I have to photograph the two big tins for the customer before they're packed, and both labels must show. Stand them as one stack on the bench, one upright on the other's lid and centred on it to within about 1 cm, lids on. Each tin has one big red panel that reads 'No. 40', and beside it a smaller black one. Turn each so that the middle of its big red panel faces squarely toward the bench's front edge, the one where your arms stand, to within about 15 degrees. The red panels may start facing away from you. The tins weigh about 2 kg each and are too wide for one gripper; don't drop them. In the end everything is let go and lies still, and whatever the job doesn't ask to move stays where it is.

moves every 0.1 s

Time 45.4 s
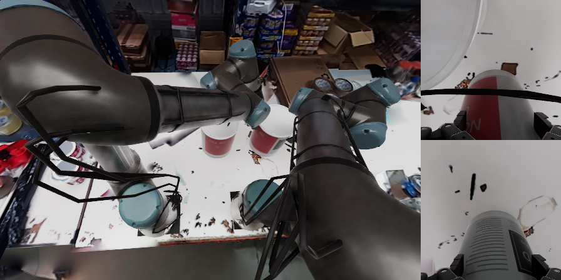C560 R583653350462591517459500409088 L555654362538591483540500591088

R498497505501493501500 L504494496500494498500
R499497506501491501500 L503494495500492498500
R499497507501488501500 L503494493500489498500
R499497509500486501500 L502493492500486498500
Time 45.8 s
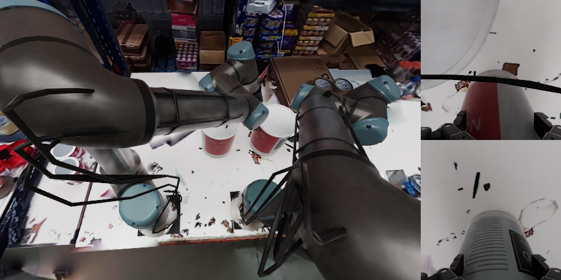C560 R584653351461591515466501406088 L555653361539591485534501594088

R499497510500482501500 L502493490500482498500
R500497512500479501500 L502492489501479498500
R499498513500476501500 L503492487501476498500
R499498515500473501500 L503492486501473498500
